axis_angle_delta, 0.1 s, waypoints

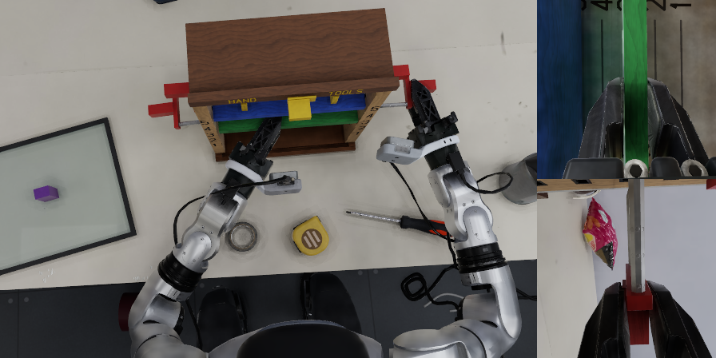R 382 -219 137, 97 25 1, -1 -1 100, 16. L 350 -3 137, 82 -57 0, 0 0 -100, 13. Camera 138 26 831, 17 -1 -99, -8 -100 0

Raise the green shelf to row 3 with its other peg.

right position: -0.2 0.9 0.1; rotation: -0.42 0.88 -0.24 0.4; gripper: 0.0
left position: 0.0 0.0 0.0; rotation: -0.44 0.50 0.75 0.4; gripper: 0.0
